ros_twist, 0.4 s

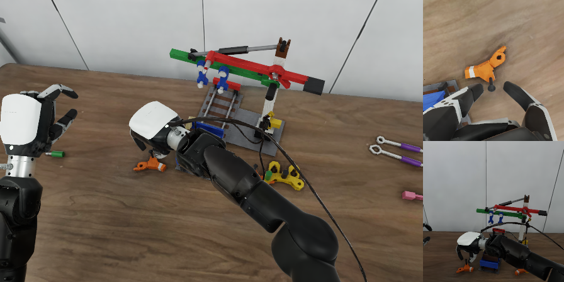R 499 145 47, 2 6 -100, 40 91 6, 26, tips -9 132 178, -6 178 172, -12 129 110, -34 125 105, -51 127 109. L 532 299 172, 67 -45 -59, 62 -9 78, 22, tips 52 135 169, 48 178 163, 41 132 105, 62 128 97, 78 128 96. Camera 170 -50 759, 46 6 -88, 12 -99 -1

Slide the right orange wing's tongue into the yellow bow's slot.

right_twist: {linear: {x: -0.001, y: -0.001, z: -0.033}, angular: {x: 0.00, y: 0.00, z: 0.00}}
right_gripper: {position: 0.023}
right_thumb: {thumb_x: 0.000, thumb_y: 0.000, thumb_z: 0.000}
right_index: {index_x: 0.000, index_y: 0.000, index_z: 0.000}
right_middle: {middle_x: 0.000, middle_y: 0.000, middle_z: 0.000}
right_ring: {ring_x: 0.000, ring_y: 0.000, ring_z: 0.000}
right_little: {little_x: 0.000, little_y: 0.000, little_z: 0.000}
left_twist: {linear: {x: 0.000, y: 0.000, z: 0.000}, angular: {x: 0.00, y: 0.00, z: 0.00}}
left_gripper: {position: 0.027}
left_thumb: {thumb_x: 0.000, thumb_y: 0.000, thumb_z: 0.000}
left_index: {index_x: 0.000, index_y: 0.000, index_z: 0.000}
left_middle: {middle_x: 0.000, middle_y: 0.000, middle_z: 0.000}
left_ring: {ring_x: 0.000, ring_y: 0.000, ring_z: 0.000}
left_little: {little_x: 0.000, little_y: 0.000, little_z: 0.000}
